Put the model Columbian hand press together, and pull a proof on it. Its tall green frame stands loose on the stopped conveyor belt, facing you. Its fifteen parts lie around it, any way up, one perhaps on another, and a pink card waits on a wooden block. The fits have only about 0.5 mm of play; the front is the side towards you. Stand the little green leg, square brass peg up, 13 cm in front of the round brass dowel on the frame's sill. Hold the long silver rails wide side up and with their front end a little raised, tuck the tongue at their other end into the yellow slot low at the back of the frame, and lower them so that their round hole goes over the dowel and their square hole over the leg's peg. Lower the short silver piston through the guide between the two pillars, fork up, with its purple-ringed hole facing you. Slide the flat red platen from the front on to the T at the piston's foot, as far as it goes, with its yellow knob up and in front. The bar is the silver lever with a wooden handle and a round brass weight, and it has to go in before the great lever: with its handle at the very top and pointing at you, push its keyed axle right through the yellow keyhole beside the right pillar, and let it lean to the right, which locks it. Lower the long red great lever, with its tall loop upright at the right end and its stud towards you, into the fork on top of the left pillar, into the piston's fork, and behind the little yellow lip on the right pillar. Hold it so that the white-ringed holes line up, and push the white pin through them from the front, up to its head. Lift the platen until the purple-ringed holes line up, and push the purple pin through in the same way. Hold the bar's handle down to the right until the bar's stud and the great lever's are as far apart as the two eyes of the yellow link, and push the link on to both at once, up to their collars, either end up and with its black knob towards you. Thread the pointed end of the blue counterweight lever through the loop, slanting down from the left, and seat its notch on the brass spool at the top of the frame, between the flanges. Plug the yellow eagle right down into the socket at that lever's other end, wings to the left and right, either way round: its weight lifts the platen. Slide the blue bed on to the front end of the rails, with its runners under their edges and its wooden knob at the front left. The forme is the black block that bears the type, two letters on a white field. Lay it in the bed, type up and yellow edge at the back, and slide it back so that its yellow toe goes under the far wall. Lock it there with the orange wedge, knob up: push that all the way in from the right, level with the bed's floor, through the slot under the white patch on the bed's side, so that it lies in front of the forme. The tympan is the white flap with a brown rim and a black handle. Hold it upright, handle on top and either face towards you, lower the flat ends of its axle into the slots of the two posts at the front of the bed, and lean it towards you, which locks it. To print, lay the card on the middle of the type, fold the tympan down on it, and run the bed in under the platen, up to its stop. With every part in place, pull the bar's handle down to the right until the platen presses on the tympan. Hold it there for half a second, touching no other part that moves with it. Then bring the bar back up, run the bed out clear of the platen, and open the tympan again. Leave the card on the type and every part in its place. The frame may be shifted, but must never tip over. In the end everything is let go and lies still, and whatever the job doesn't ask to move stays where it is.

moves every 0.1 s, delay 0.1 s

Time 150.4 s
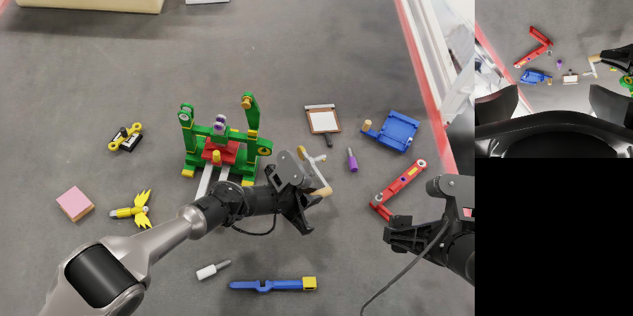C556 R573645313501579561400498504085 L542681345583546533458510590017

L494477489491499489490
L495477489492499488490
L493473484489499485490
L490468480486498482490
L487463479485497479490
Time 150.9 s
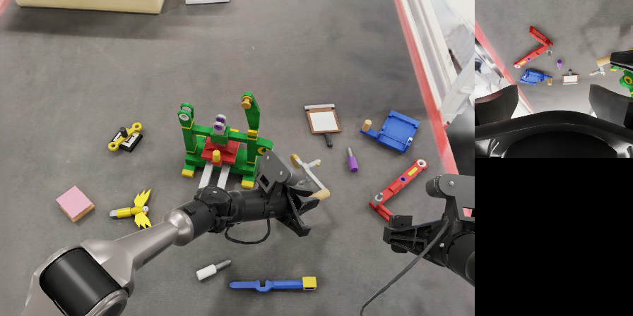C556 R573645313501579561400498504085 L538674339586539532455530584017

L485460481486496477490
L482460483487495476490
L481460485488494476490
L481463489489494476490
L484466493489494476490
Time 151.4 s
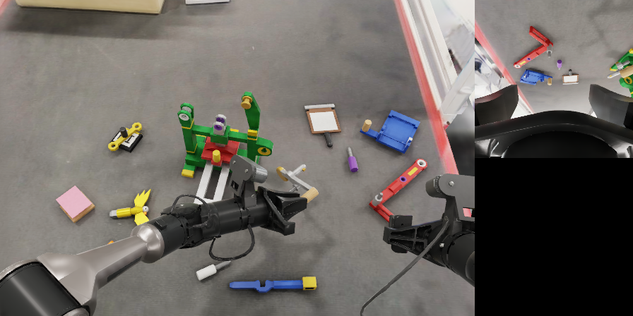C556 R573645313501579561400498504085 L530663333589527536455556570017

L489470498489494476490
L493474501488494476490
L497482503487495477490
L500489504487496477490
L500488506488496477490
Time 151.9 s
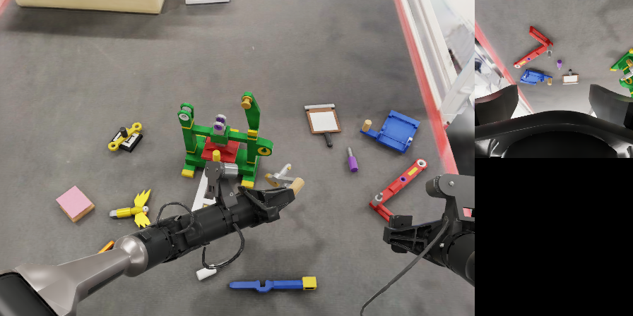C556 R573645313501579561400498504085 L524657333587515547460577549017

L498487508488495476490
L495486509489494476490
L493486510490494476490
L491487511491493477490
L489488512491492477490
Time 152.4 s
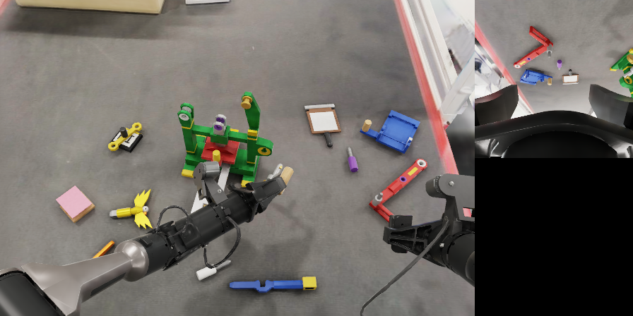C556 R573645313501579561400498504085 L520656338581508558473593525017

L487491512491492479490
L488492511492492481490
L491492509495494484490
L493489507498495486490
L495488506500497488490
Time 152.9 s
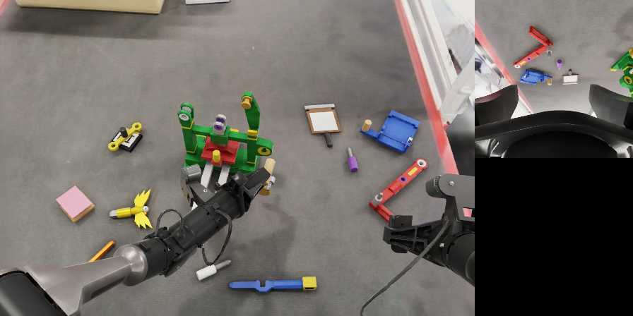C556 R573645313501579561400498504085 L513658344571507570488599502017

L496487505502498489490
L497486504502498490490
L497486504502498490490
L496485504503497490490
L498486503504498492490
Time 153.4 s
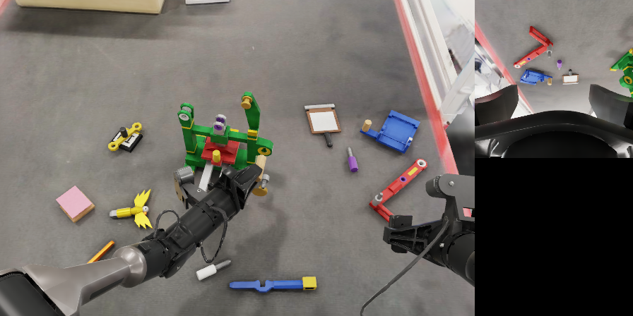C556 R573645313501579561400498504085 L510658346567507574494600495017

L501486501505500493490
L504486500506502495490
L505486499507503495490
L506486499507503495490
L506486499507503495490
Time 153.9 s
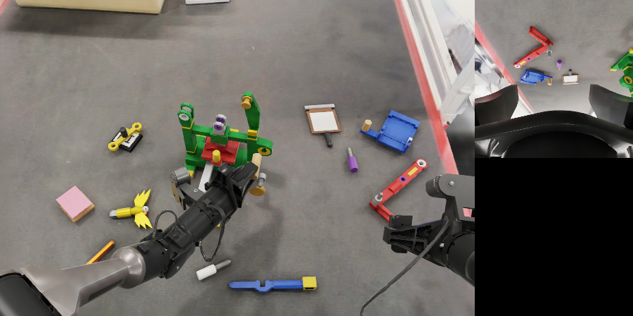C556 R573645313501579561400498504085 L509658347564508576497600492017

L505486499507502495490
L504488500507502496490
L503490501506501497490
L502492501504501497490
L501494501
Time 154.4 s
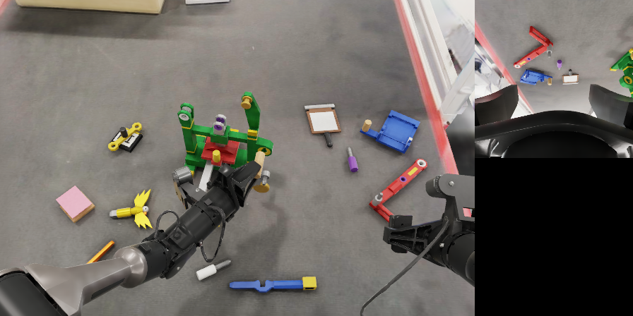C556 R573645313501579561400498504085 L510656346566502575500600497017

L500496500
hold
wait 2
L498498505500499500490
L496497510499498500490
L496497510
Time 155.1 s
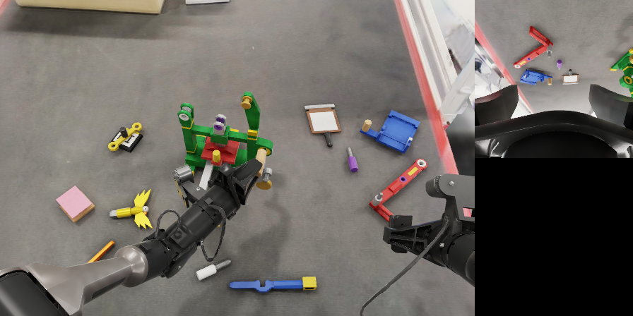C556 R573645313501579561400498504085 L511654347567500575502600499017

L496500511
L497503511498498502490
L498505509498498502490
L498505509
L498505510
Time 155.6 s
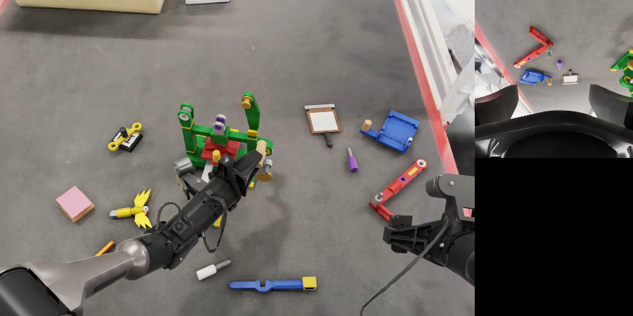C556 R573645313501579561400498504085 L511652350566499576503600500017

L497504509
L499506506499500502490
L501508502
L501507502
L499504502
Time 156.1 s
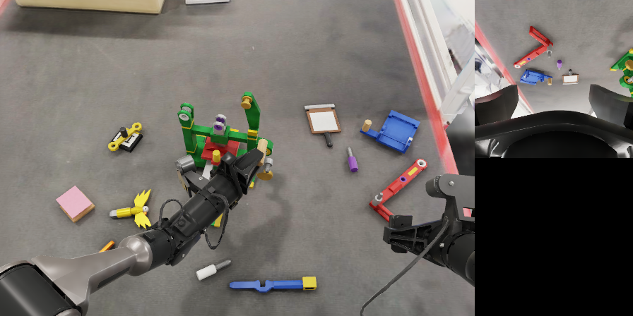C556 R573645313501579561400498504085 L511654352566500575501600499017

hold
hold
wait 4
L499503501499501501490
L500506502
L501508502498501502490
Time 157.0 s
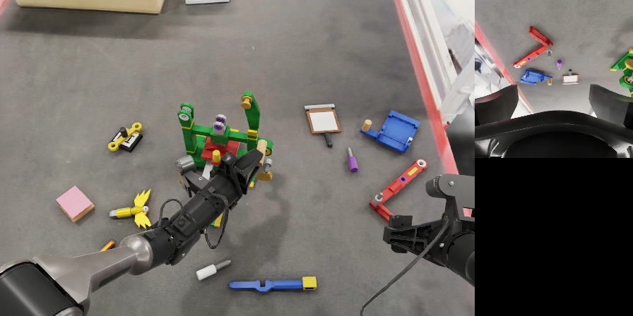C556 R573645313501579561400498504085 L511655352566501575501600499017

L501508502
L501507503
L501506504
L501506505
L500506505
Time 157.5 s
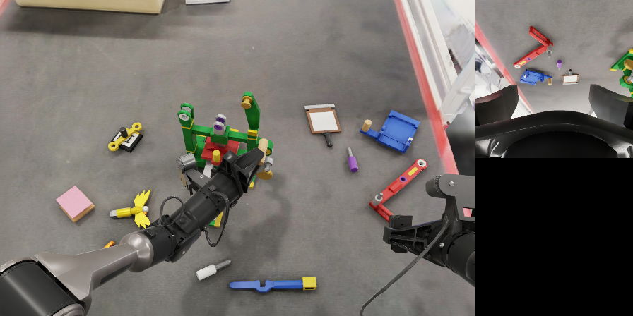C556 R573645313501579561400498504085 L512655353566501575500600499017

L501506506
L501506507
L501506508
L501505508
L501505508
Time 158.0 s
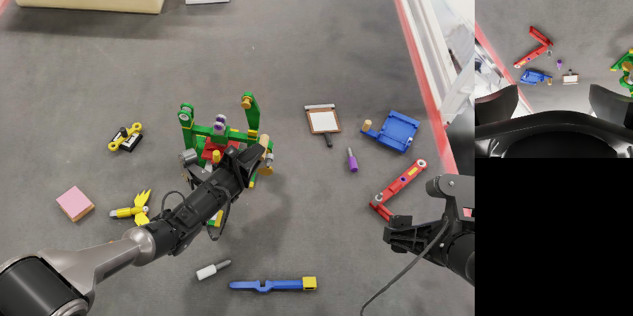C556 R573645313501579561400498504085 L512655356566501575500600499017

L501505508
L501506508
L501507508
L501504507499500500490
L500501505
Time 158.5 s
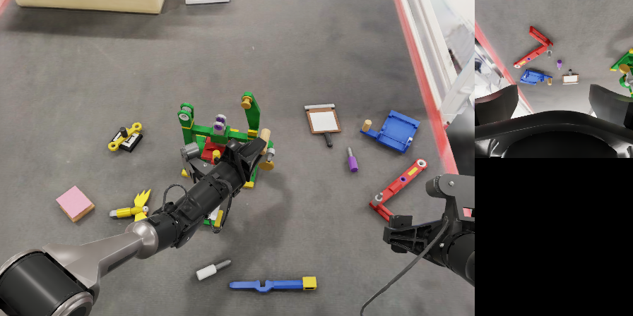C556 R573645313501579561400498504085 L513655359566501575500600499017

L500499504499499499490
L500499503
L500500500500500500490
hold
hold
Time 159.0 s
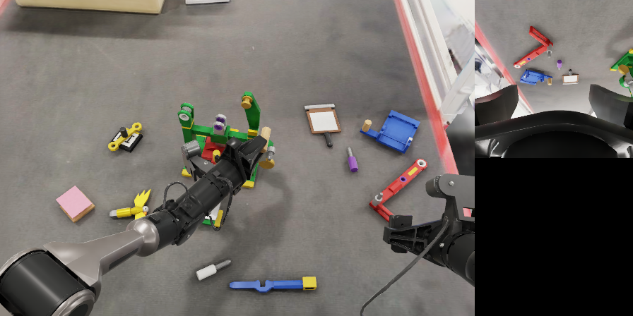C556 R573645313501579561400498504085 L513655360567501575500600499017

hold
L505495498501500503490
L510490495502500506490
L515490494504499514490
L518490494505498519490
L519491494506498522490
L519492494506499522490
L516496494505500519490
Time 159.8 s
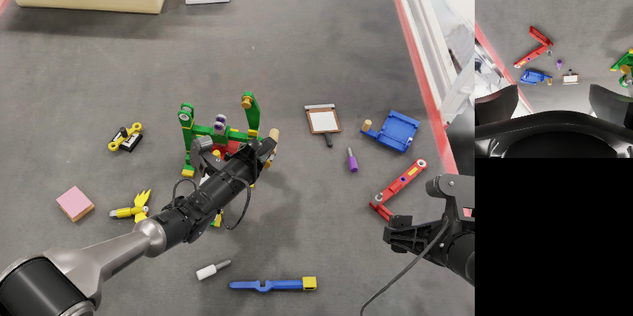C556 R573645313501579561400498504085 L519655359563514576474596504017

L513498495504500514490
L510499496503500510490
L509500496502501508490
L509502496502501508490
L508503496501501508490
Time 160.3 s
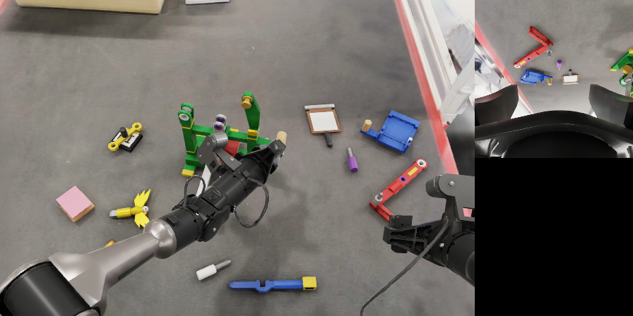C556 R573645313501579561400498504085 L522657358561521577459591507017

L507503497502500511490
L507504498503500513490
L506503498502500511490
L504502497501501507490
L503501497501501504490
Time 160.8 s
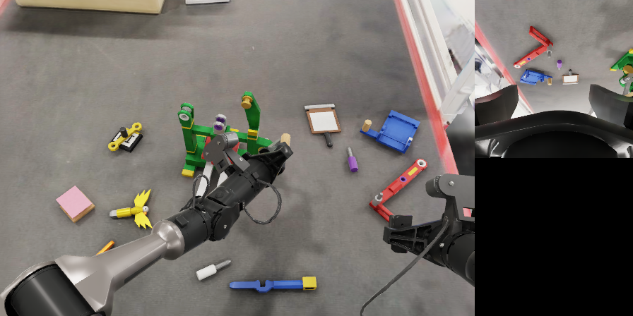C556 R573645313501579561400498504085 L523658358558526578450586508017

L502501497501501503490
L502501497501501503490
L502500497
L502500498
L501500498
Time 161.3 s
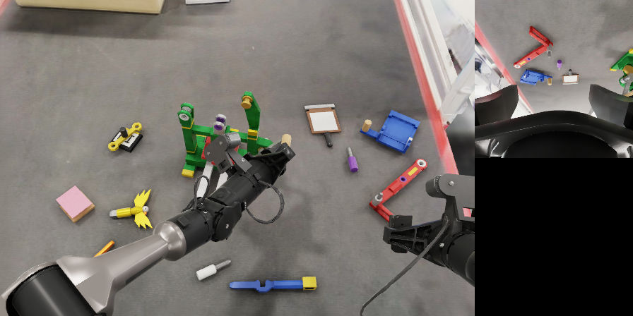C556 R573645313501579561400498504085 L524658358557526578448585509017

hold
hold
R501502506498503500500 L499510498496500500514
R502504511496505501500 L498519497493500501511
R508508522494512503491 L497520497493499501523
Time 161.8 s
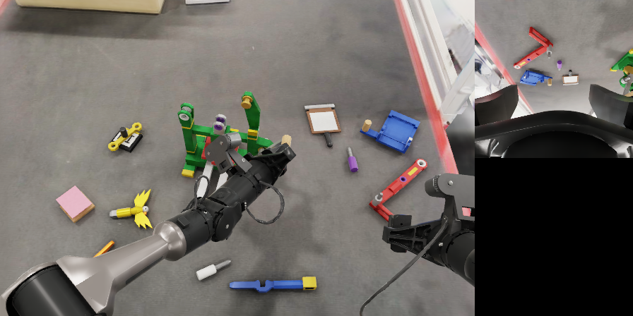C556 R573646314501580560400497505085 L524658357557527577447585509023

R514511529492517503491 L496520497494499501514
R518515533492521503489 L496518498495499501507
R519517534492523502493 L497517498496499501500
R514510521495516501500 L498514498496499501500
R514511520496516499493 L493509491497500501500
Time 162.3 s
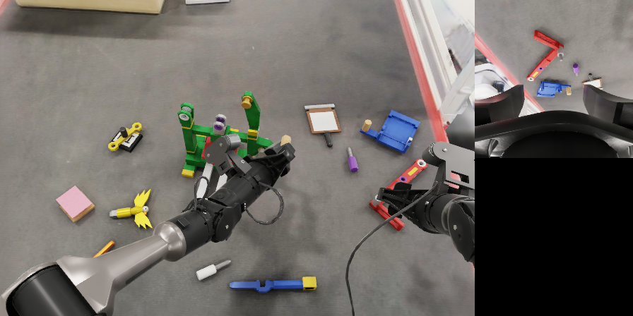C556 R578653327509586549405494529071 L523660357557529577447585508041

R516513522496517498493 L489505484
R514509519497515498500 L490503484
R515512519497515498492 L484502487498500501500
R515514521497516498492 L477505489497499503500
R515513520498516497500 L477509490497499504500
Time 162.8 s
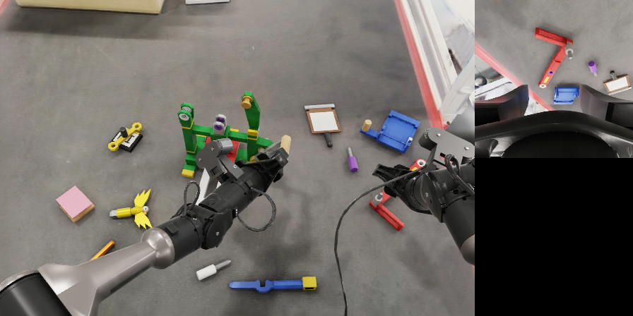C556 R582662338518590540414495550057 L518658352557531576445584507041

R514516519498516497492 L471507496497498506500
R514518520499515496492 L466506500497499509500
R514519522499516496500 L462506501496499512500
R513509515500512496500 L471509500496499510500
R512504511501509496492 L469511499496500511500
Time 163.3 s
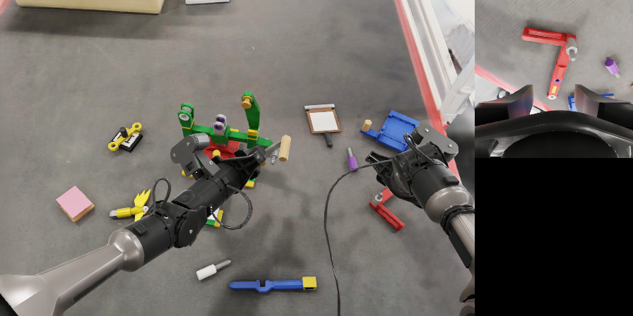C556 R585677348526592531426498567049 L506653352553534578438578508041

R512501508502508495492 L463512498495499512500
R512502509502508495500 L457512499494499513500
R513503510502508495500 L455512497494499514500
R513503510502508495500 L455513495493499514500
R513501510502508495500 L456516494493499514500
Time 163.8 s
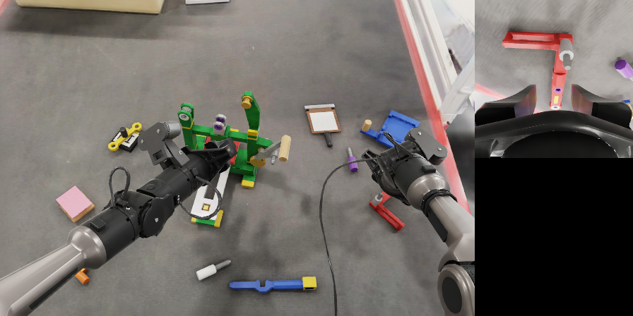C556 R586685352529592528432499574042 L493649352548540578429570507041

R512493505502506495500 L456518491492499515500
R511485501502504495500 L455519489492499515500
R510479498502502495500 L456520488491499514500
R510477498502501495500 L457522487491499514500
R510477497502501495500 L457523485490499514500
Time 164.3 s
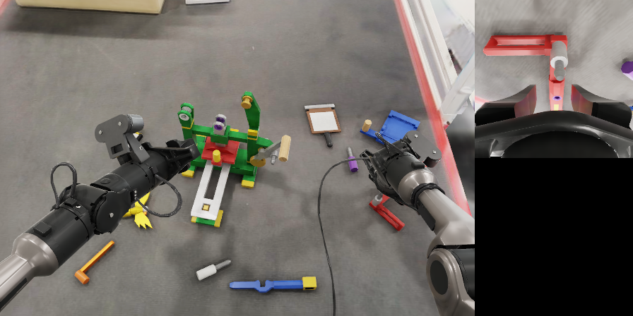C556 R587690355530592526437499578042 L473645349538549578417555507041

R510477497502501495500 L458524484489499513500
R508480496501501496500 L458526482488499513500
R506484496501501497500 L459527480488499513500
R503491497 L460528479487498513500
R501496499 L460529477487498513500
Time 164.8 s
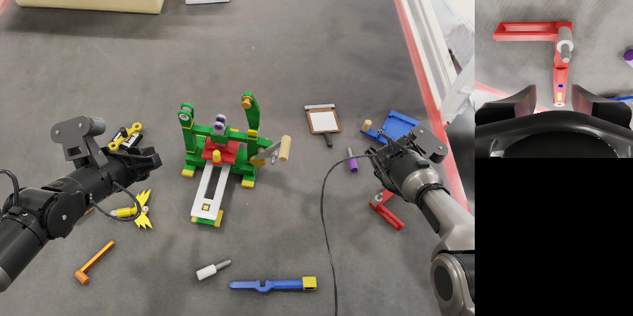C556 R589684354534590528437500578042 L456643343529557577409541504041

L460531475486498512500
L461532474486498512500
L463530473485498511500
L464528472486498511500
L464527471486498511500
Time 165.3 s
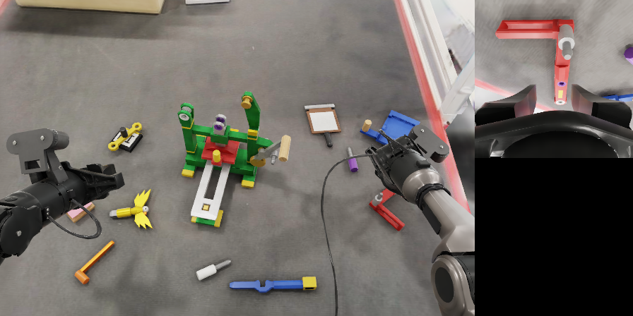C556 R589684354535590527437500578042 L441643334518564575404526501041

L465525470487498510500
L467524469487497510500
L471523471488497509500
L477525478488498506500
L481526482488498505500
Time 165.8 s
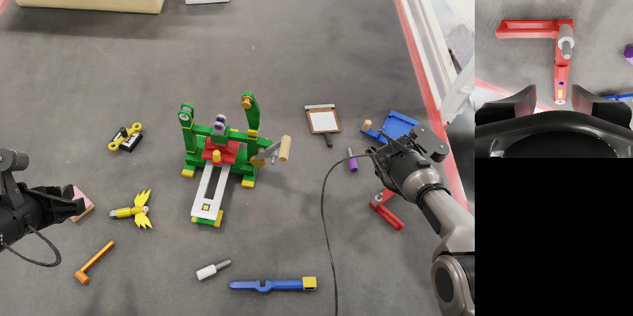C556 R589684354534590527437500578042 L427640323507566575401512499041

L486527485487498504500
L489527486487498503500
L490528489487498502500
L491529491488498502500
L492529493488498501500
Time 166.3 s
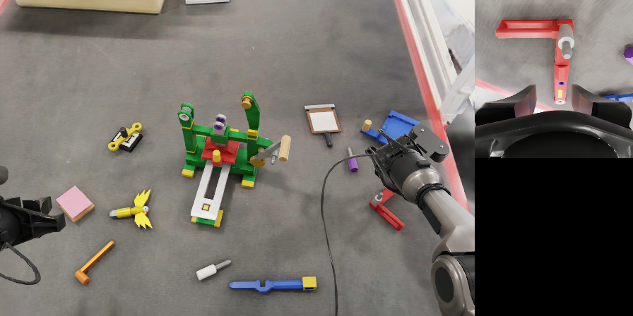C556 R589684354534590527437500578042 L421637317501566575400504498041

L493530494487498501500
L493529495487498500500
L493529495487498500500
L495529496488498500500
L497529498488499499500
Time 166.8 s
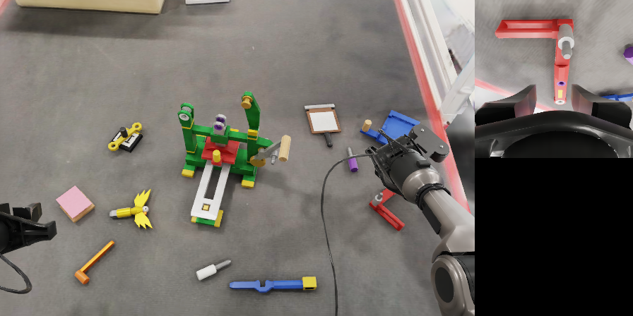C556 R589684354534590527437500578042 L418637314498566575400500497041

L499531500488499498500
L499531501487499497500
L500532502487498497500
L500531502487498497500
L501527503489498497500
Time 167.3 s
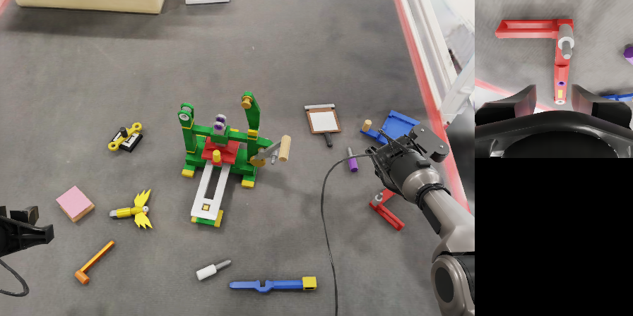C556 R589684354534590527437500578042 L417638314497568573400498498041

L500520502492499498500
L500511501496499498500
L500505500
hold
hold
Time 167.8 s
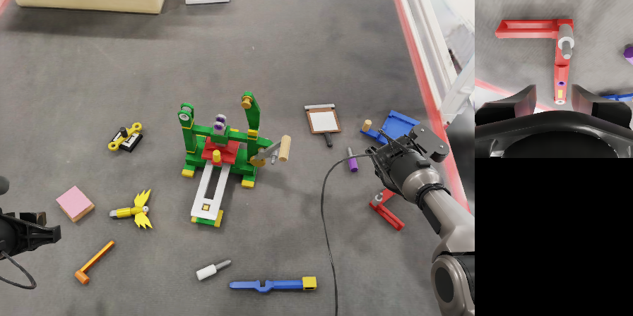C556 R589684354534590527437500578042 L418644314498574567400500497041

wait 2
R502507504501500501500
R504514508501500503500
R501521512502500504500
R500523513502500504500
R499517510502500504500
R501514509501500503500
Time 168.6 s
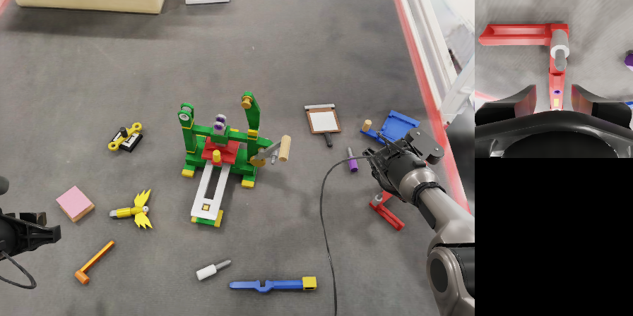C556 R589690357532590528436499577042 L418644314498574567400501496041

R504511508
R504511508
R504510507502500501500
R503507505
R504506504501500500500
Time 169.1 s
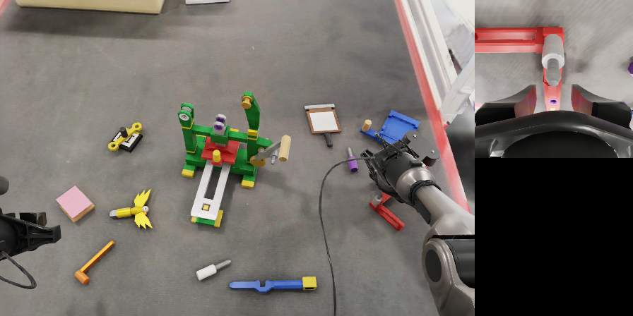C556 R589695359531591528436498577042 L418644314498574567400501496041

R504508502
R505510501
R505507501500500500500
R504505501
R503503500
